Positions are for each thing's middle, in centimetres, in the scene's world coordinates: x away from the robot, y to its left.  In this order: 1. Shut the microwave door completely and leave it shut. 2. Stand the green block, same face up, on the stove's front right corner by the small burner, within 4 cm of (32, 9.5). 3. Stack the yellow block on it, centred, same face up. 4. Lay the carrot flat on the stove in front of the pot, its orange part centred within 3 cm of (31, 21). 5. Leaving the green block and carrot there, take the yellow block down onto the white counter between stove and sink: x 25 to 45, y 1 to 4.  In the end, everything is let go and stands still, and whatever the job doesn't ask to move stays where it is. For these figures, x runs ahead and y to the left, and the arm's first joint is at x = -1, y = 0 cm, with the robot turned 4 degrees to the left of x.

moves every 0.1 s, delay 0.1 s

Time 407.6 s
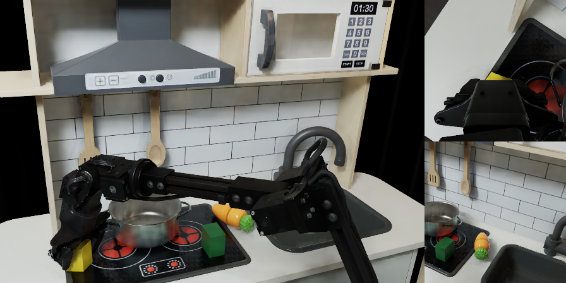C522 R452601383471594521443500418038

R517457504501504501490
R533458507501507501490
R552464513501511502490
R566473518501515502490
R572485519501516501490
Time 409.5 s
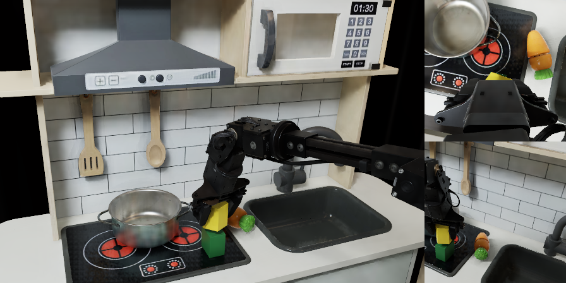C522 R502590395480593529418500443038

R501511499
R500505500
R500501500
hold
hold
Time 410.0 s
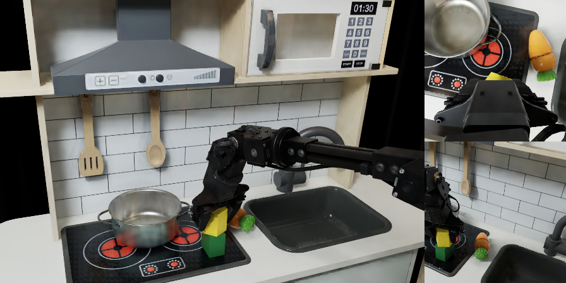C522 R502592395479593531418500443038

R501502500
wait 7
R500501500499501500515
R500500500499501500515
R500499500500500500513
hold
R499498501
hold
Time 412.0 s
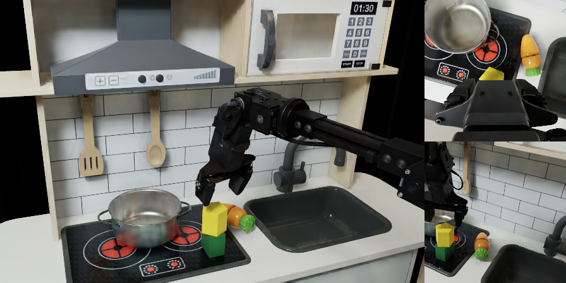C522 R505577395480594526422501437051

R520504538497495498500
R516525548495494498500
R509542543495495497500
R504549535495496498500
R499542520496498499500
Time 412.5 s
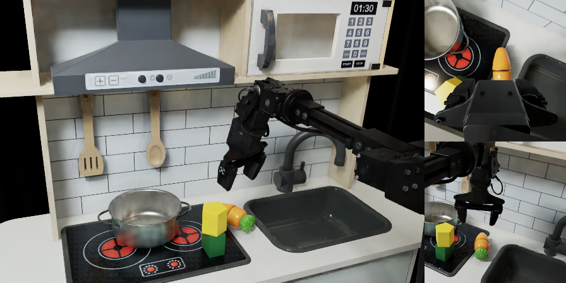C522 R512583412480596519431500427051

R500535511497500500500
R499514503
R499499500500501500500
R499495500
R499497500
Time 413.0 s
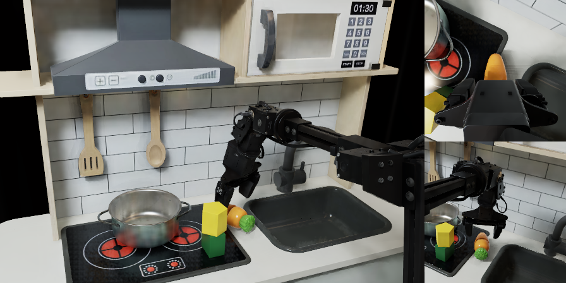C522 R511593416480597517433499426051

hold
R500498501
R500498501
R500498501
R500498501
R499498501
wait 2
R499513500
R499526500500499500500
R500531499
R500531499
R500516499
R500502499
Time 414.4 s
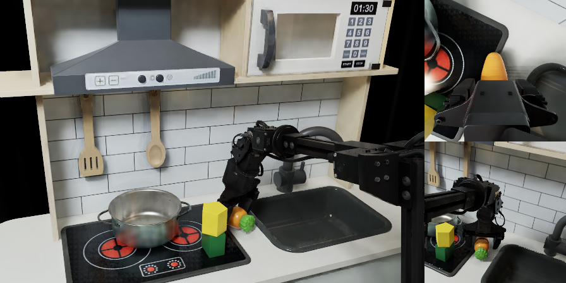C522 R512602416481596518432500427051

R500496500
hold
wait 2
R499499500500500500460
R499500500500500500460
R500501500500500500462
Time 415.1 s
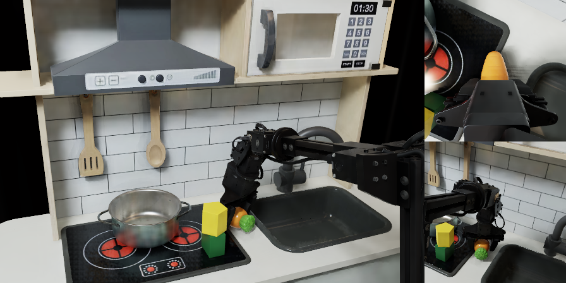C522 R512603416481596518432500426037

R500500500500500500465
R500500500500500500465
R501500500500500500465
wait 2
R500484500
R499468499
R504450495
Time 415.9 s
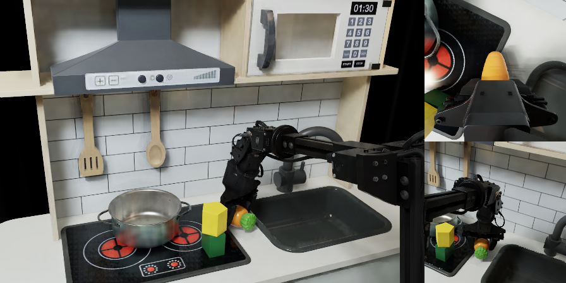C522 R512601415481597515433499426036

R509439487501500499490
R511437475501499498490
R510442464501499499490
R504456452501499498490
R495464444501499498490
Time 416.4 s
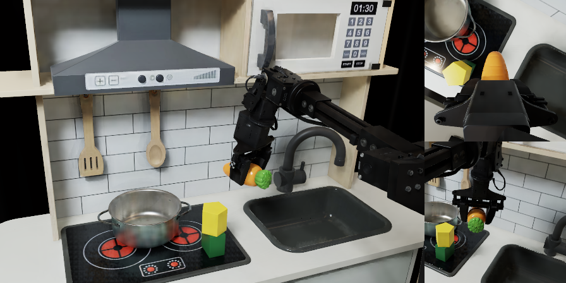C522 R516575404483598511435497424036

R478483441500498497490
R467501444499497496490
R455518455498495496490
R448527467498495497490
R446538484498496497490
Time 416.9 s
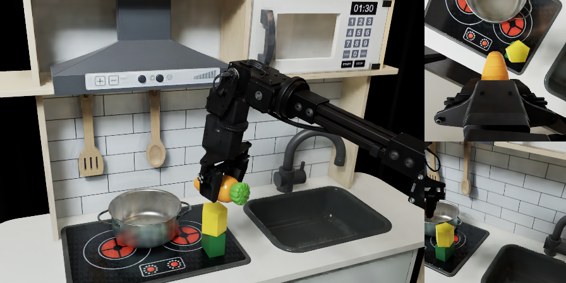C522 R502571379487599509436498423036

R447547496498496495490
R455553506498497494490
R462553512499498495490
R476545511500500497490
R488537507
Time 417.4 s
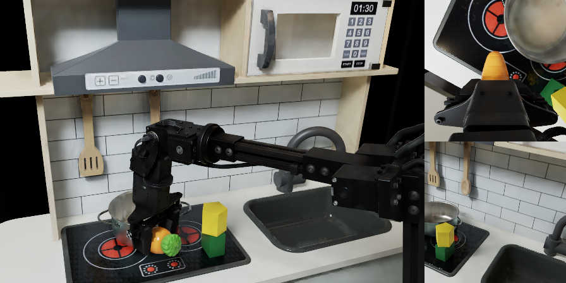C522 R481593379492600505440499420036

R497517504
R502499502500501500490
R503498502
R501499502
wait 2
R499506500
R499511499501501499490
R499514499
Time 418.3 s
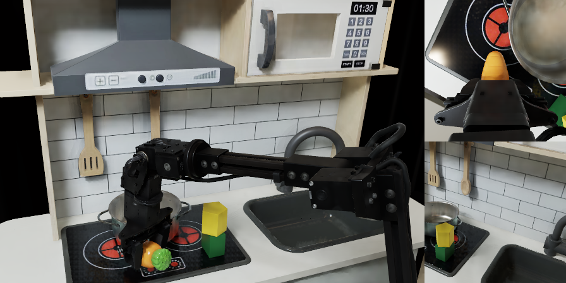C522 R478599380492600505440499420036

R500515501
R500507500
R501498501
hold
hold
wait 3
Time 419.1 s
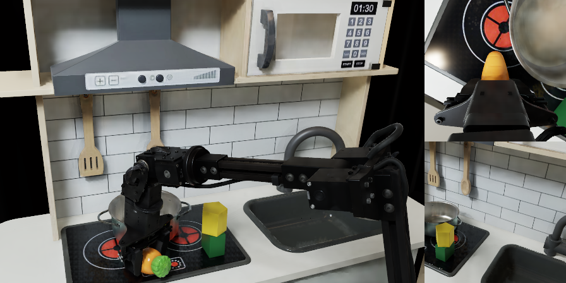C522 R478602381492599506440500420036

hold
hold
R501501500499500500517
R500500500499500500517
R500500500500500500514
hold
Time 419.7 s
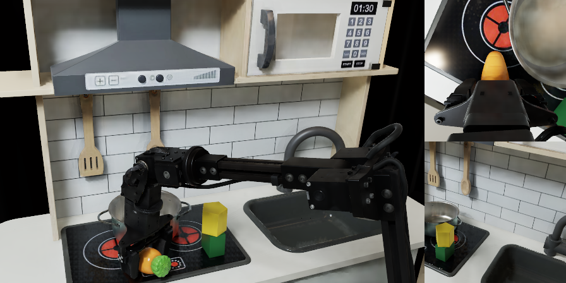C522 R478602381492599506440500420050

hold
hold
R501485500
R501470499
R513456499501505502500
R526450500502511503500
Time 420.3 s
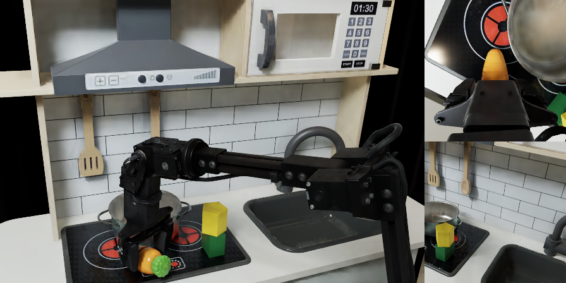C522 R479597380495600504439500421051

R539453509504515505500
R550462521505518505500
R550478530504517503500
R545491535503515502500
R528504531502509501500
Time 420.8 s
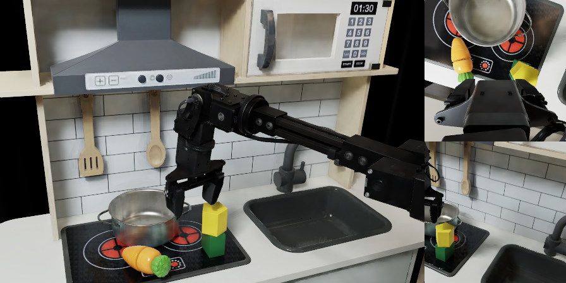C522 R497580388490599511421500438051

R514512524501504500500
R504506510
R499498500499500500500
R500497498
hold
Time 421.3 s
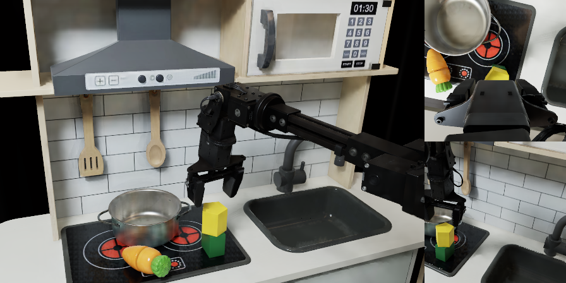C522 R502581395490599514417500444051

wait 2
R500512500500500500500
R500525501500502500500
R500531500
R501530500
R501516498
R501502497499500500500
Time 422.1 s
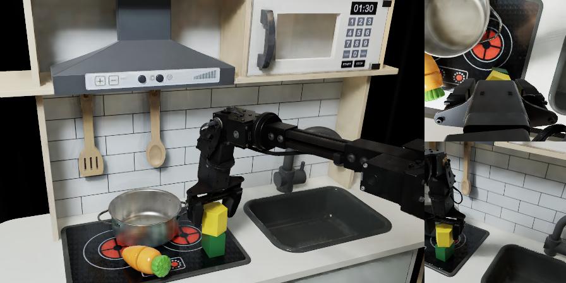C522 R502591395490599514417500444051

R500497499
hold
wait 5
R500501499500500500460
R500501500500500500460
R500500500500500500463
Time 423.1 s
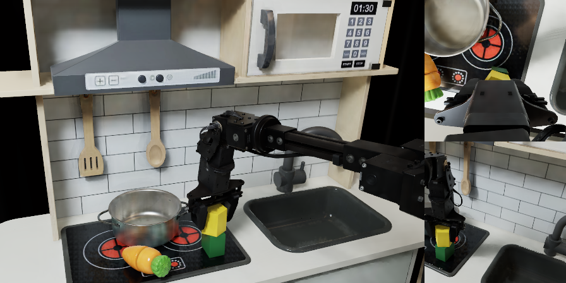C522 R502591395491599513417500444038

R500500500500500500464
R500499500500500500464
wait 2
R502492500
R504483500
R523488504
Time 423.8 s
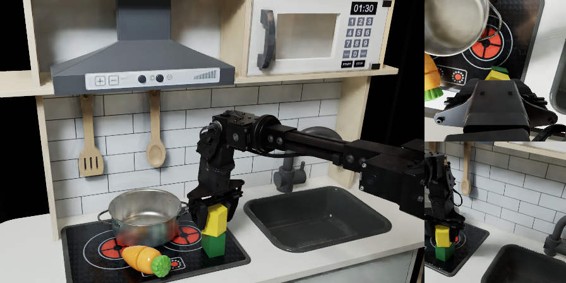C522 R502591395491599513417500444038

R542495508
R551510511
R548524509500503501490
R531529506
R515528503
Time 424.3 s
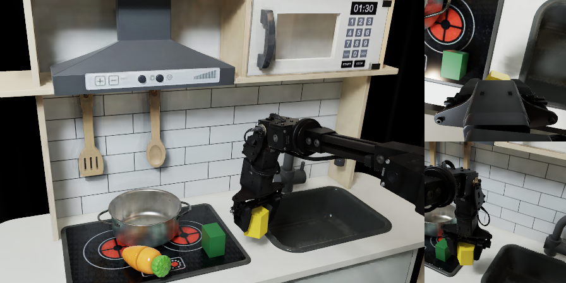C522 R520595398492599512417500444038

R504513500
R500500498
R500496499
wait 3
R500505500
R499511500
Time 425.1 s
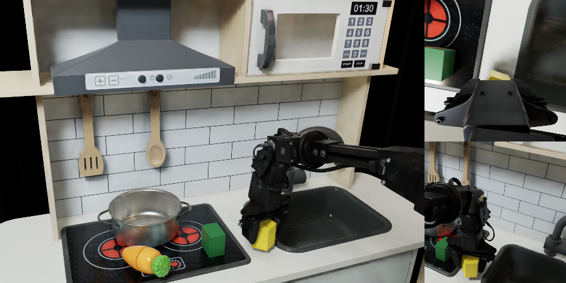C522 R522600399491599513416500445038

R500513500499499500490
R500514499
R500506500
R501500500500500500490
hold
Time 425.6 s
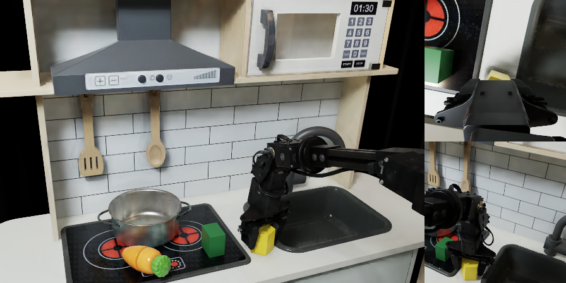C522 R522602398491599514417500445038

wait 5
R500500500500500500515
R500500500500501500515
R500500500499500500513
hold
hold
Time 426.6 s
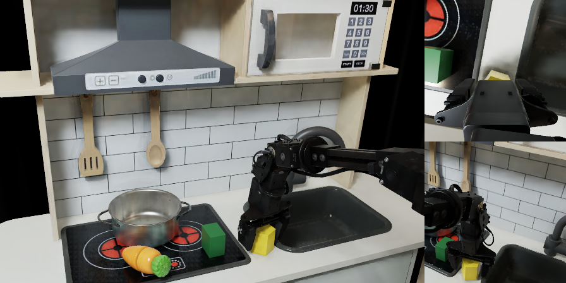C522 R522602399491599514417500445051

hold
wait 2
R500486498
R501471495
R503458490502500500500
R505449486503501500500
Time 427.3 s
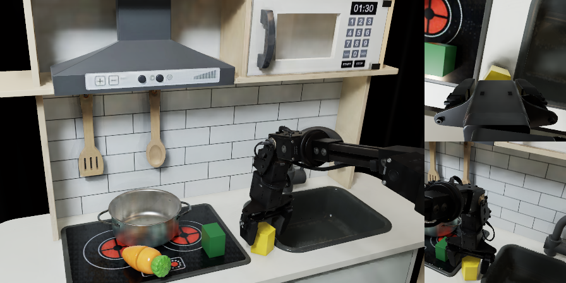C522 R523597397492599511417499444051

R505457485503500500500
R505468486503501500500
R504487492
R501498499501501501500
R500502501
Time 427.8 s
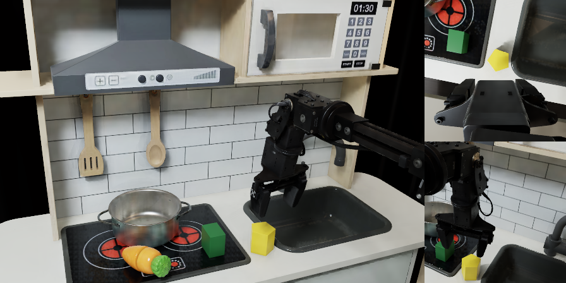C522 R526582392491599512417499444051

hold
hold
hold
hold
hold
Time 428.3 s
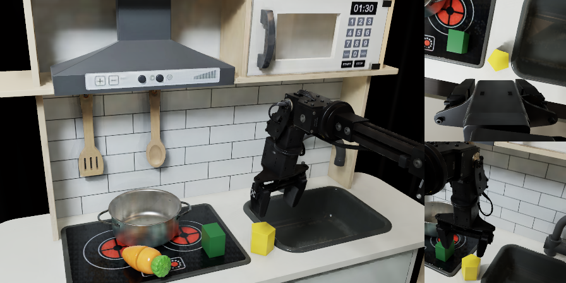C522 R526582392491599512417499444051

hold
hold
hold
hold
hold
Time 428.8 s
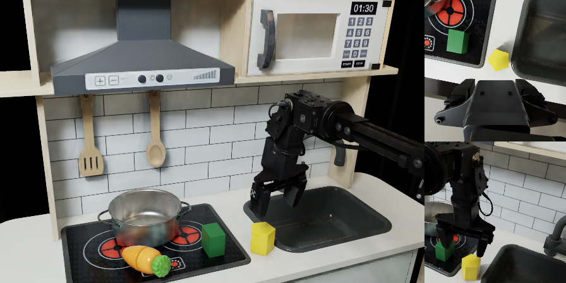C522 R526582392491599512417499445051

hold
hold
hold
hold
hold
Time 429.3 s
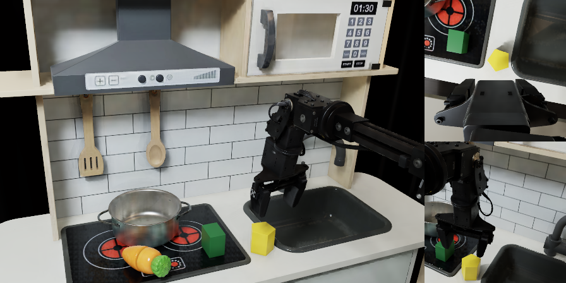C522 R526582392491599512417499445051

done
